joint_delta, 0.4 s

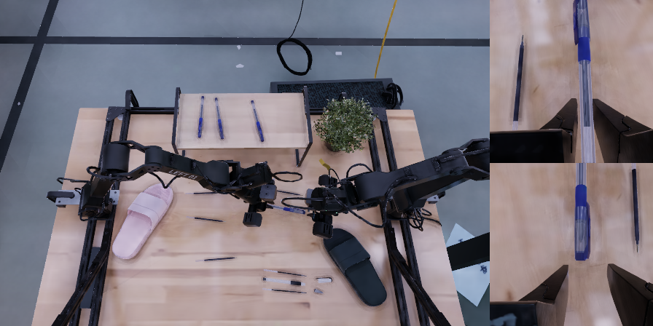R joints 9 74 37 -30 9 18, -15 -185 70, 9 41 -91, 98 -19 1, 27. L joints 5 122 78 -8 10 13, 6 -66 49, -13 -62 -77, -98 21 -1, 9. Camera -300 20 1051, 41 -1 -91, 0 -100 1

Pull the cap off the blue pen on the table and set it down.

R499548484565500500499 L500500500500500500491
